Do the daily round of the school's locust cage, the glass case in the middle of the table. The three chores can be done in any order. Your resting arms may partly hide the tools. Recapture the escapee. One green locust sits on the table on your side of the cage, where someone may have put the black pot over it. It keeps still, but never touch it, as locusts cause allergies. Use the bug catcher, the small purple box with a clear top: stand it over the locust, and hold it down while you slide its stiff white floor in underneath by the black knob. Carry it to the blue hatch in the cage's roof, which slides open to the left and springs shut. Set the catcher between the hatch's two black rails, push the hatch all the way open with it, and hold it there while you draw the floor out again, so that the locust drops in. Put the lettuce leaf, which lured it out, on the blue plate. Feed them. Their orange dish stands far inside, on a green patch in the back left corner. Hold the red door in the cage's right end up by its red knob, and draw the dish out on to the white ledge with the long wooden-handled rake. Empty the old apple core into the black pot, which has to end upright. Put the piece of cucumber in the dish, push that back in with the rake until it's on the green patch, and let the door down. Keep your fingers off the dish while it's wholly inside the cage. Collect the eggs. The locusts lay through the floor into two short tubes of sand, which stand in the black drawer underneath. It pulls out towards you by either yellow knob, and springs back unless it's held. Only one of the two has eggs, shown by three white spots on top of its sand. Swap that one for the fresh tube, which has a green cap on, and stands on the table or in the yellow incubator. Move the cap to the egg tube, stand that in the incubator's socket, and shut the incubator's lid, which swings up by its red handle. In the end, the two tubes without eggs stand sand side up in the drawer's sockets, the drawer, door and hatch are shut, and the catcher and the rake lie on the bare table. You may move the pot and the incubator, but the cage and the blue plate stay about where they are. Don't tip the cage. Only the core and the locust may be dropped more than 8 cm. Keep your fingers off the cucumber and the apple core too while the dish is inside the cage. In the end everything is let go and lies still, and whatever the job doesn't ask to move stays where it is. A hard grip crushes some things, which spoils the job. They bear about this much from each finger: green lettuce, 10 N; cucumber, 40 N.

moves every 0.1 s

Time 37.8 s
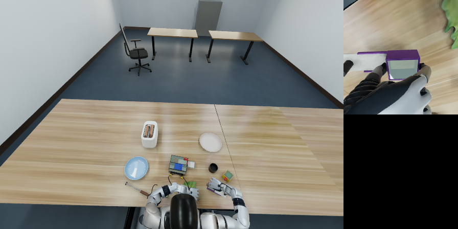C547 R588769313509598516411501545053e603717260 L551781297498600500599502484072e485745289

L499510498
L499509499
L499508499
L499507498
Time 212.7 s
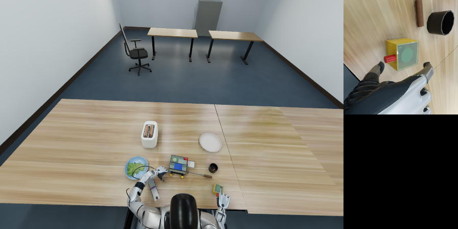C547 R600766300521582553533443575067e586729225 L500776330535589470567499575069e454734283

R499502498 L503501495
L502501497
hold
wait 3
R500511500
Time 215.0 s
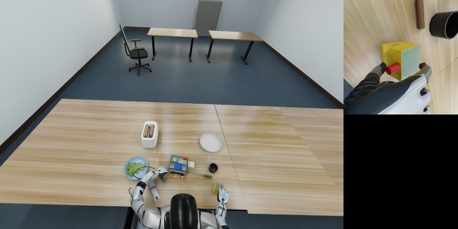C547 R601768306518588544533452581055e590730232 L502781331538587469566498575069e457736285

R503481514490501505491 L498508500
R505483516489501505486 L499504497
R505484518489501505490 L499501494
R506488519489501505488 L498501487
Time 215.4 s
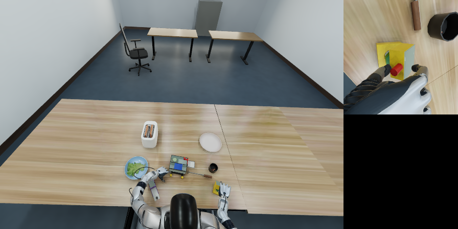C547 R602763311512594531536467587034e595726237 L502782331538588470566498575069e457736285

R507489520489501505492 L498501482
R509493519489501505500 L498501478
R511494519490501505500 L497500478
R511496520493502504500 L497500477
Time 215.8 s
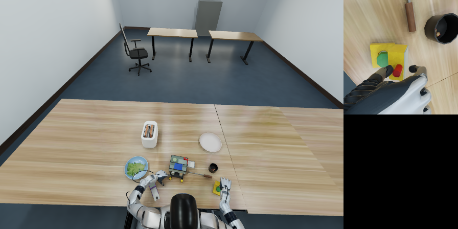C547 R604761317507598520537479591028e599724245 L501782325538587469565498576069e454736279

R511497520495502502500 L498500478
R511500518497501501500 L499500480
R511501516 L498500482
R510501515 L499500485
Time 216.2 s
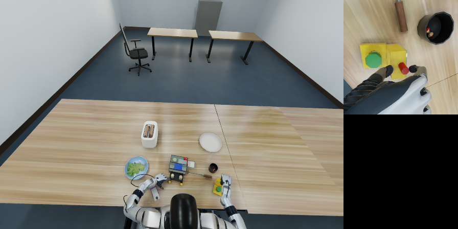C547 R607762324505599515538484591028e600724252 L500782318538587470565498576069e450736274

R509500514 L499500488
R506499510 L499500492
R504497506 L500500494
R502483502501501500510 L500500496
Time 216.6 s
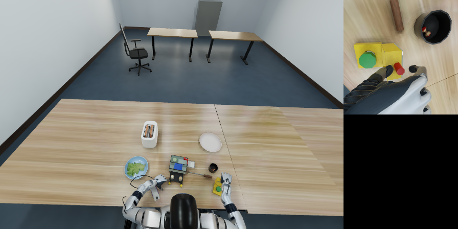C547 R609763326506599513538486591029e600724254 L499782316537588470565498576069e450735272

R501469501502501500510 L500500497
R499466499503495499506 L500500497
R498473497502489498500 L500500497
R496481495502483496506 L500501497
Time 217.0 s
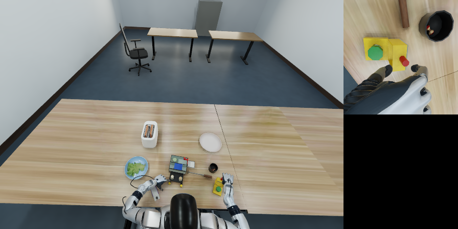C547 R608757322507599511531488594034e602719250 L499782316537588470566498575069e450735272

R495483496503480495505 L501501498
R494486496503479495506 L501501498
R494486497503479496505 L500501498
R495487496502480496507 L501501498
